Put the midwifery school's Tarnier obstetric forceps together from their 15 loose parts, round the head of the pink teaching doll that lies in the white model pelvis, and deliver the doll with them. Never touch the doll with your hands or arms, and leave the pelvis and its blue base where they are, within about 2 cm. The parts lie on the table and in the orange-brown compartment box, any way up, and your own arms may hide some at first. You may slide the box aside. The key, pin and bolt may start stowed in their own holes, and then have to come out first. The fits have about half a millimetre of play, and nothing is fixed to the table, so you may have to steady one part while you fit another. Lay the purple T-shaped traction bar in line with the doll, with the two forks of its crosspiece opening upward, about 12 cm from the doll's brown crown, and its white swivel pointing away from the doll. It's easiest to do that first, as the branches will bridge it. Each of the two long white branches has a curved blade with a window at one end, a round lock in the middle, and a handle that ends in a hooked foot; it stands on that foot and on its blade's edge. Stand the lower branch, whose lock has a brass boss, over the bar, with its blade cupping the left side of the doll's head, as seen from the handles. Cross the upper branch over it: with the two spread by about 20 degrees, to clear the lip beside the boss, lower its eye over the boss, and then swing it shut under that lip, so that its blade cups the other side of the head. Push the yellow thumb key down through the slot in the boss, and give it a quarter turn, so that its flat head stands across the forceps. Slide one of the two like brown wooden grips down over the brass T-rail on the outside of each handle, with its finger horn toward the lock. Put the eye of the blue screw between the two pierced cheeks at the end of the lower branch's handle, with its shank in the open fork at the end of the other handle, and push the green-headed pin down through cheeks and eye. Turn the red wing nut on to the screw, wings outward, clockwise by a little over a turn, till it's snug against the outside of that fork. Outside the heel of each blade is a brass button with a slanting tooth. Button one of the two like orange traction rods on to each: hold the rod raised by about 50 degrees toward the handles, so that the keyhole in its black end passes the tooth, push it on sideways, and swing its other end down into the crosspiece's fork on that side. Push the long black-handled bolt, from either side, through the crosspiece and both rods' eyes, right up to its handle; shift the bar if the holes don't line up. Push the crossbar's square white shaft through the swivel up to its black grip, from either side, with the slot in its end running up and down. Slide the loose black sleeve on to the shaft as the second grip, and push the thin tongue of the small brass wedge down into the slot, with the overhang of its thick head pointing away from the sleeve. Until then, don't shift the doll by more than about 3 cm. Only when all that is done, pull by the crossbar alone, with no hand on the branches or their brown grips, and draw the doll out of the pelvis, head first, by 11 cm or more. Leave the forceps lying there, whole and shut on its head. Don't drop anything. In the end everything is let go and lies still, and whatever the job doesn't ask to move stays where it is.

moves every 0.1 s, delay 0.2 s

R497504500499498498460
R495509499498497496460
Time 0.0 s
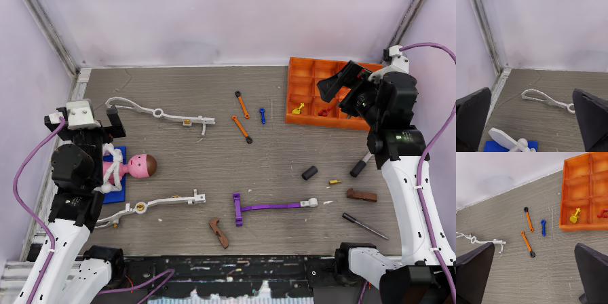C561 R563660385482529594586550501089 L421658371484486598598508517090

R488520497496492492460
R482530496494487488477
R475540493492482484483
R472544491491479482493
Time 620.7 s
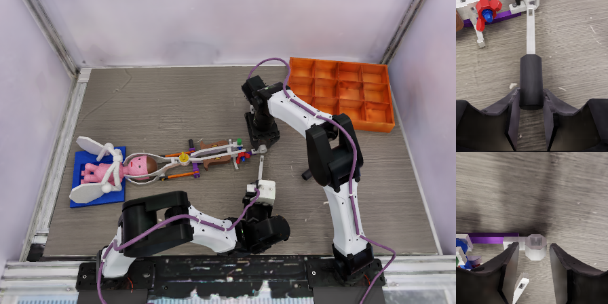C561 R523737388495598518598501521034 L522732346513527595599503486024

R502498500500500499494
R502498500500500499494
R502498500500500499494
R501498500500500499494
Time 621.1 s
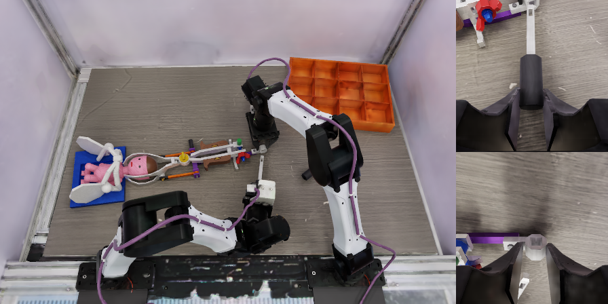C561 R523737388495598518598501521026 L522732346513527595599502486024

R500498500500500500494
R500498500500500500494
R500498500500500500495
R500498500500500500507
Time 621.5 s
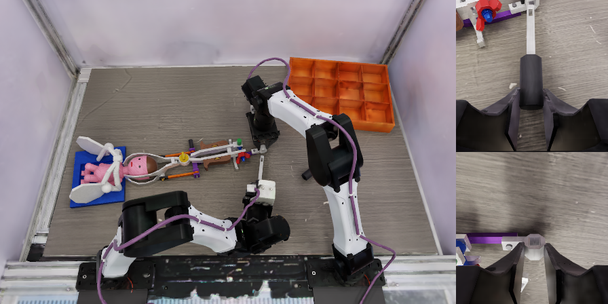C561 R524737388496598518598500521023 L522732346513527595599502486024

hold
hold
hold
hold
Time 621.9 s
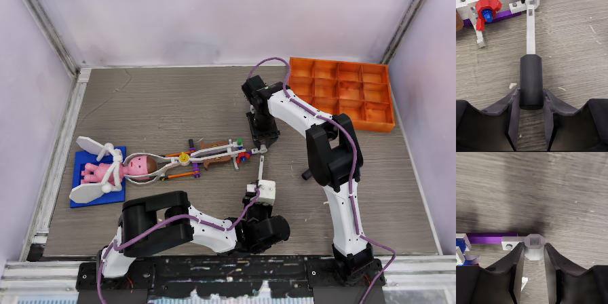C561 R524736388496598518598500521023 L522732346513527595599502486024

R499498501
R499498500
hold
hold
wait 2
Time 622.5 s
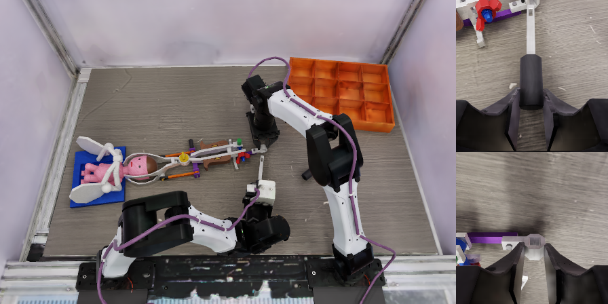C561 R524736388496598518598500521023 L522732346513527595599502486024

R500499499500504501500 L500501501
R501499498500508501500 L500503502
R501499497500512501500 L501504503500501499490
R501499496500516501500 L501506504
R501499495500518501500 L501508503
R502499494500519501500 L498511504500500500490
R502499493500519501500 L496513505
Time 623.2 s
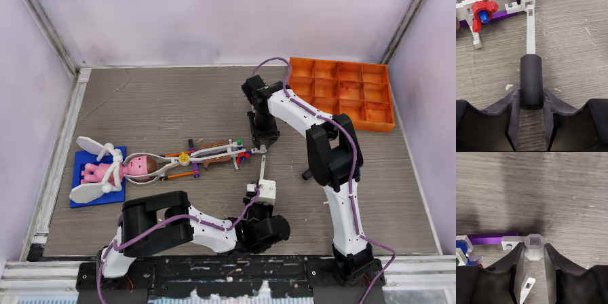C561 R524736387498598518599500510023 L524731346515526595599499484024

R502499493500518501500 L495516506
R501497494501516501500 L494517506499500503490
R501497495501513501500 L493519506499499504490
R501497496501510501500 L492519506499499504490
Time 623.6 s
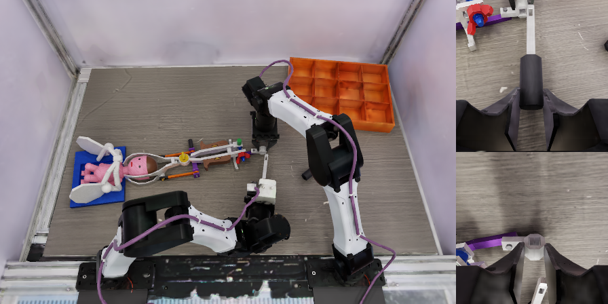C561 R525737386501598517600499495023 L525730346517525595599496484024

R501497497501507501500 L491518505499499505490
R501497497501504501500 L492517504499499505490
R501497497502503501500 L491517504499499505490
R501497497502502501500 L491516504500499505490
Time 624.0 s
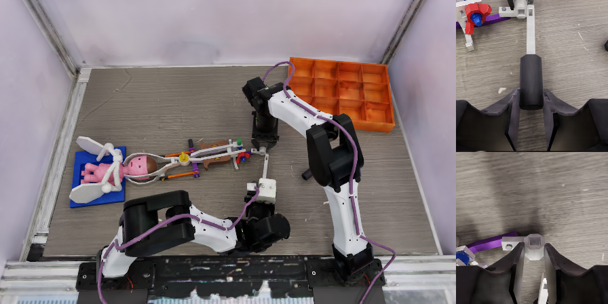C561 R525737386503599517599499489023 L525731347517526595599496484024

R500497498 L492515504500499504490
R499497500 L494510502500500503490
R500497501 L498504501
R500497501
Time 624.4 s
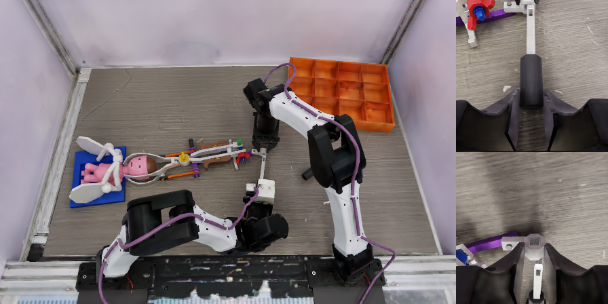C561 R525737385503598517599500487023 L523735348515527595599500485024

R500497502 L501498500
R499497501
R500497501
R500497501
